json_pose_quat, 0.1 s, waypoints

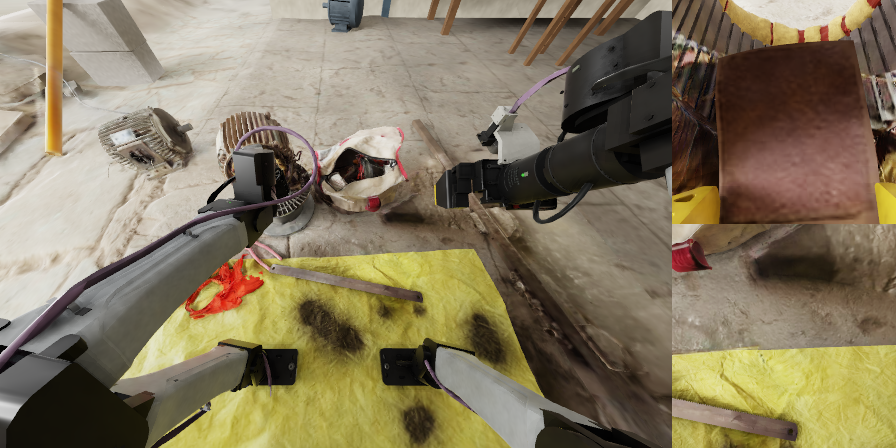R 273 -237 319, 46 3 -89, 2 -100 -2, 94. L 418 202 207, 82 30 -48, 34 -94 0, 60. Camera 53 7 582, 52 0 -85, 0 -100 0
{"right": {"position": [0.273, -0.237, 0.319], "rotation": [0.014, -0.971, -0.005, -0.238], "gripper": 0.094}, "left": {"position": [0.418, 0.202, 0.207], "rotation": [0.088, -0.848, -0.149, -0.501], "gripper": 0.060}}

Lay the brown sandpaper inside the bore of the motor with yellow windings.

{"left": {"position": [0.420, 0.200, 0.208], "rotation": [0.083, -0.847, -0.148, -0.504], "gripper": 0.050}}
